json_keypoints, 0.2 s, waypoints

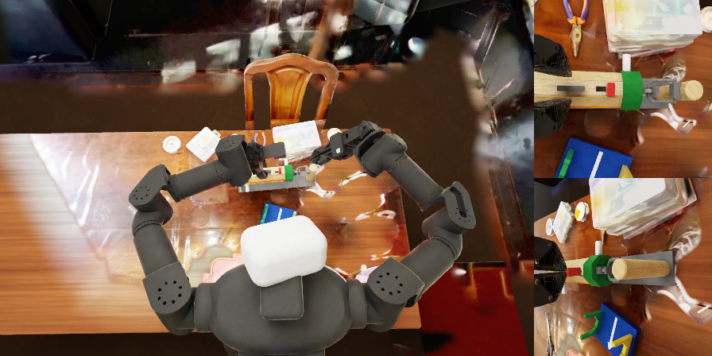R 482 -148 217, -4 63 -78, -100 -6 0, 0. L 471 26 156, 9 -30 -95, -100 -7 -7, 25. Camera 28 25 1325, 33 0 -94, -2 -100 0
{"right": {"points": [487.5, -222.8, 310.5, 492.4, -147.0, 217.0, 472.5, -148.3, 217.1]}, "left": {"points": [460.3, 61.6, 270.0, 448.5, 24.4, 154.3, 493.3, 27.5, 157.5]}}

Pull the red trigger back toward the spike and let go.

{"right": {"points": [487.5, -223.0, 310.3, 492.3, -147.2, 216.9, 472.4, -148.4, 217.0]}, "left": {"points": [457.5, 70.9, 297.5, 444.9, 33.6, 181.8, 490.5, 36.7, 185.0]}}
